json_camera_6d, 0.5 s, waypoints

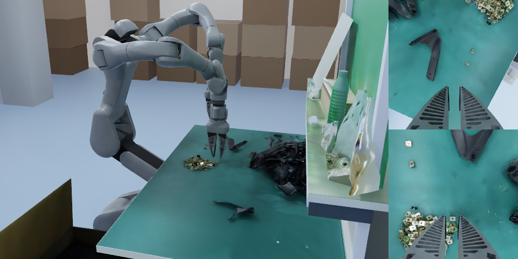R 107 115 1944, 0 94 34, 94 11 -31, 28. L 105 -51 2167, 1 94 34, -98 6 -16, 24. Camera 812, 0 -94 -34
{"right": {"position": [0.107, 0.115, 1.944], "rotation": [0.335, -0.321, 0.886, 0.942, 0.114, -0.315], "gripper": 0.028}, "left": {"position": [0.105, -0.051, 2.167], "rotation": [0.175, 0.331, -0.927, -0.984, 0.065, -0.163], "gripper": 0.024}}

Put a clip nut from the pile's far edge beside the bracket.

{"right": {"position": [0.108, 0.137, 1.950], "rotation": [0.331, -0.321, 0.887, 0.944, 0.114, -0.311], "gripper": 0.029}, "left": {"position": [0.105, -0.050, 2.167], "rotation": [0.176, 0.332, -0.927, -0.984, 0.064, -0.164], "gripper": 0.025}}
